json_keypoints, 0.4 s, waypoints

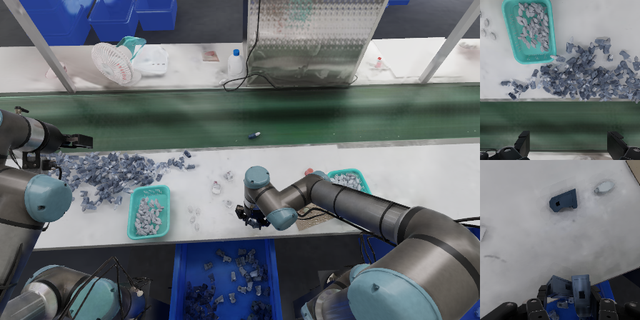R 251 -81 59, -12 -1 -99, -36 -93 6, 50. L 381 440 428, 48 -1 -88, 2 100 -1, 87. Camera -93 -2 1047, 54 -4 -84, -5 -100 1
{"right": {"points": [266.2, -79.4, 177.7, 264.1, -48.3, 56.6, 238.9, -113.5, 60.6]}, "left": {"points": [323.6, 441.3, 533.5, 381.9, 493.3, 427.7, 380.2, 385.9, 428.5]}}

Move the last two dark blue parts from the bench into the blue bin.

{"right": {"points": [144.2, -43.7, 168.2, 146.3, -29.2, 48.1, 140.9, -58.5, 48.2]}, "left": {"points": [323.6, 441.4, 533.5, 381.9, 493.4, 427.7, 380.2, 385.8, 428.5]}}
